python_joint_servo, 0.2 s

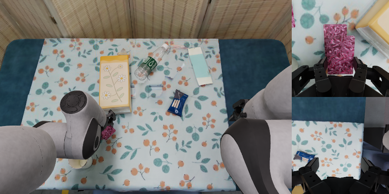R joints 1 -40 -1 -153 -1 113 46, 330 -253 302, -2 0 -100, -100 1 2, 85. L joints -12 7 0 -154 -8 163 -95, 416 161 57, 4 -5 -100, 71 -70 6, 52. Camera 201 -12 870, 40 1 -92, -1 -100 -1
right.servo_j([0.013, -0.696, -0.017, -2.677, -0.012, 1.966, 0.799])
right.gripper.move(0.085)
left.servo_j([-0.205, 0.130, -0.005, -2.680, -0.146, 2.853, -1.652])
left.gripper.move(0.052)

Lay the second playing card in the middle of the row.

left.servo_j([-0.205, 0.103, -0.002, -2.698, -0.127, 2.850, -1.667])
left.gripper.move(0.035)
